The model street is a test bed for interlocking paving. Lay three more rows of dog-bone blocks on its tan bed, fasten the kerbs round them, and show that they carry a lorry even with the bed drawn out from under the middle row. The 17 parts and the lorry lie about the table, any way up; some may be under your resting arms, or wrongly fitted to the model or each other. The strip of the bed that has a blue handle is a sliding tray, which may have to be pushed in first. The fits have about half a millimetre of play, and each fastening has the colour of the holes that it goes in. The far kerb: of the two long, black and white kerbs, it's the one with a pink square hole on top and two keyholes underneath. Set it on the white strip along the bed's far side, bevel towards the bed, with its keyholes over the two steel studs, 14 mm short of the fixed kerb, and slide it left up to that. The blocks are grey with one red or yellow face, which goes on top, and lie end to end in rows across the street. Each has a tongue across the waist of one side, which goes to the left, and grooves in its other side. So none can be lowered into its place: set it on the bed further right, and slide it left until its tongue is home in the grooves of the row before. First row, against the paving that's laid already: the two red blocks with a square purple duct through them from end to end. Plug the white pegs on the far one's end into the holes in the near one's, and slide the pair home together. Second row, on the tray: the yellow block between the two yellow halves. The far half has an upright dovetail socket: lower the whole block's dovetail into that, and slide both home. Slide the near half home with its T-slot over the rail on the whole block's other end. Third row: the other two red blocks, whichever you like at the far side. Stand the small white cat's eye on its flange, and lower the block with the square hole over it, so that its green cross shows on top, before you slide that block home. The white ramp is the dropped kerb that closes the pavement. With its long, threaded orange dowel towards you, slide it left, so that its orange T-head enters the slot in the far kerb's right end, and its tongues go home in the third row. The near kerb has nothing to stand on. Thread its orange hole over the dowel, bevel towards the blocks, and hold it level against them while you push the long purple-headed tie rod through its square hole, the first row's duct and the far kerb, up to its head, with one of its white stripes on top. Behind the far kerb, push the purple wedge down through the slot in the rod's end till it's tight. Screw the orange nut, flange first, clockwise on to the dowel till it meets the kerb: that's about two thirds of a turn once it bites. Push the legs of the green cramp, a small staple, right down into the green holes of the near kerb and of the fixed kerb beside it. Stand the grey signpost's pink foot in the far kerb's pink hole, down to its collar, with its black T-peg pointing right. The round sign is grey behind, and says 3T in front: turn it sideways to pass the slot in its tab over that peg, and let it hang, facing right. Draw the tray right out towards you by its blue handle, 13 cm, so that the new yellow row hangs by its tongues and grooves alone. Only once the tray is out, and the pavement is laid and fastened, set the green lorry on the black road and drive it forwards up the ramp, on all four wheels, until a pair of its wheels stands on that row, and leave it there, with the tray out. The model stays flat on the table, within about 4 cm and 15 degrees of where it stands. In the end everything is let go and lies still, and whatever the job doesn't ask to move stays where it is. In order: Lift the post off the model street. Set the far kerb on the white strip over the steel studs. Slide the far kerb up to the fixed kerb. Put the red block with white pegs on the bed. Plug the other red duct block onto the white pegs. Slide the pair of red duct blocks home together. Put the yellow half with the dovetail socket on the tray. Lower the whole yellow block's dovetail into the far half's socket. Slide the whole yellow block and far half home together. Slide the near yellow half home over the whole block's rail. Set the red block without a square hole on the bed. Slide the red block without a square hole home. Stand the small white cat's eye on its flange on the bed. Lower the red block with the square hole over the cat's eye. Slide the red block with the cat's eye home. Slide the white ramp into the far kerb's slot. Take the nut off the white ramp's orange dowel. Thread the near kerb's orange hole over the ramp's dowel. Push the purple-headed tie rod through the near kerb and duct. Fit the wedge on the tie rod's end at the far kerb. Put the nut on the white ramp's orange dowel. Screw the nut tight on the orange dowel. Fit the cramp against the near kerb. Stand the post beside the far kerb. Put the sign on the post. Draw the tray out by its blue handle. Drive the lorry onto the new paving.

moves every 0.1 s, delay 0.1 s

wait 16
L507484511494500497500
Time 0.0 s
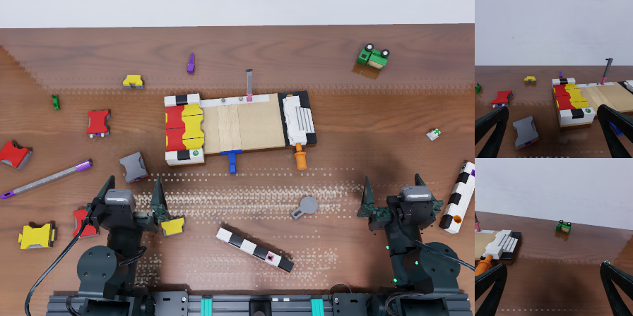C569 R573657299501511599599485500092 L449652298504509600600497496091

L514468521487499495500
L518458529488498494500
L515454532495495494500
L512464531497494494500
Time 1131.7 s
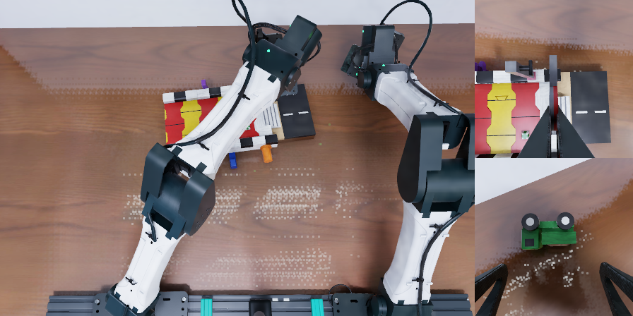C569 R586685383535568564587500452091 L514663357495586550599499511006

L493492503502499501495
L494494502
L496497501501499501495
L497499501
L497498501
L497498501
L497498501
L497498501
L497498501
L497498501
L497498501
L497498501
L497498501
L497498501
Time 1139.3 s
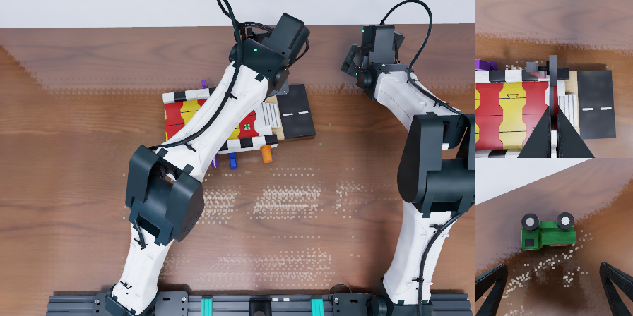C569 R586685383535568564587500452091 L510661356496586550599498511006

L505508503
L504509502
L503509501
L503509500
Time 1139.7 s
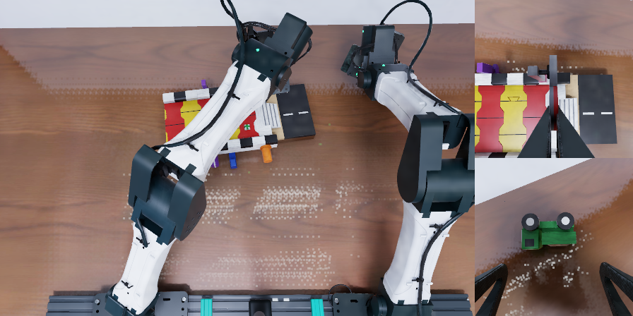C569 R586685383535568564587500452091 L510661358494585552599500513006

L502507499
L502502499
L502500499
L503500499
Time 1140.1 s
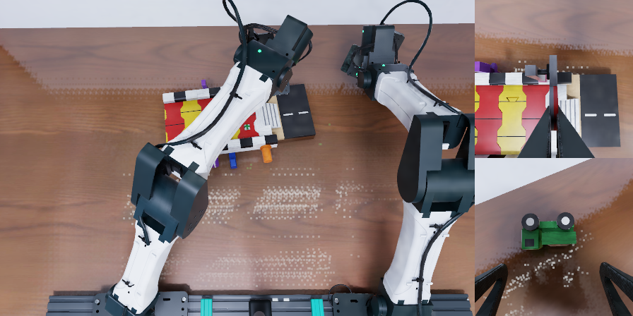C569 R586685383535568564587500452091 L510663358493586551599501513006

L503500498
L503500499
L502500499
L503500499
L503500498
L503500498
L502500498
L500501499
L499501500
L499502500
L500502499
L499503499
L498504498
L498505497
L497504496
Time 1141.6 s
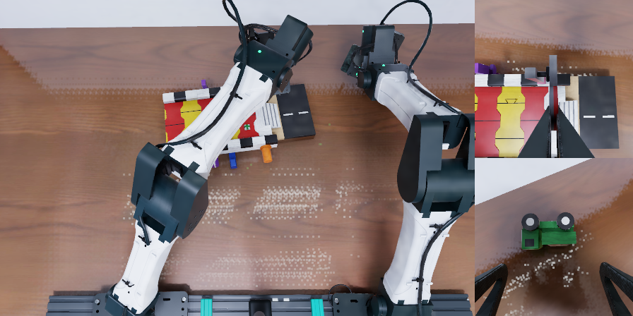C569 R586685383535568564587500452091 L510663358493585552599500513006

L498502497
L498501497
L498501497
L498501497
L498501497
L498501497
L499500498
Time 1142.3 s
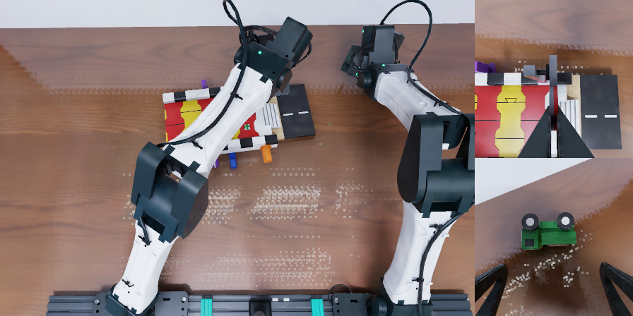C569 R586685383535568564587500452091 L510664358493586551599501513006

L499498498
L499496499
L499495499
L499495500
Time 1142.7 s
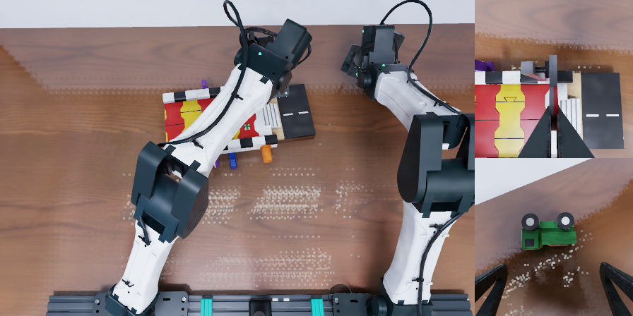C569 R586685383535568564587500452091 L510665358493586550599501513006

L499495500
L502494500
L505493499
L507492499
L507492500
L506494501
L506496501
L506498500
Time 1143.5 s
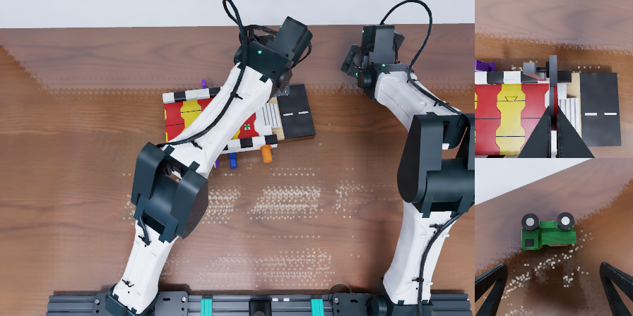C569 R586685383535568564587500452091 L510664357493586550599501512006

L506497500
L506498500
L506498500
L505498500
L505498501
L506498500
L506498500
L506498500
L505498500
L505498500
L505498501
L504498501
L504498501
L504500500
L504500500
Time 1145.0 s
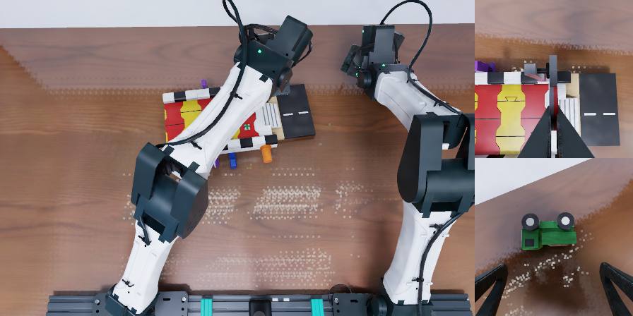C569 R586685383535568564587500452091 L510663358493586551599500512006

L504500501
L504500500
L504500500
L503500500
L503501500
L504501500
L504500500
L504500500
L503500500
L503501500
L504501500
L504501500
L503500500
L503500501
L504500500
L504500500
L504500500
L503501500
L504501500
L503501501
L503501501
L503501501
L502502500
L502502500
L502502500
L502503500
L502503499
L502503499
L502503499
L502503499
L502503499
L502503499
L502503499
L502503499
L502503499
L502503500
L502503500
L502503500
L502503500
L502502500
L502501499
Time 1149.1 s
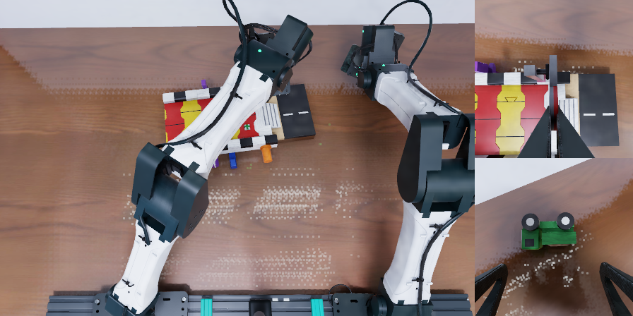C569 R586685383535568564587500452091 L510663358493586551599500512006

L502501499
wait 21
L497500501
L494500501
L491501501
L489499499
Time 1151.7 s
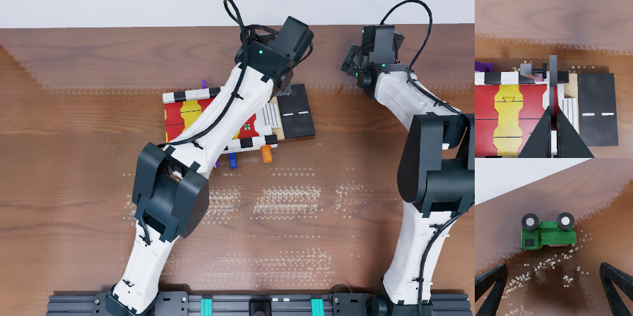C569 R586685383535568564587500452091 L511665358494586551599500512006

L488494499
L489488501
L490482503
L491479504503500498495
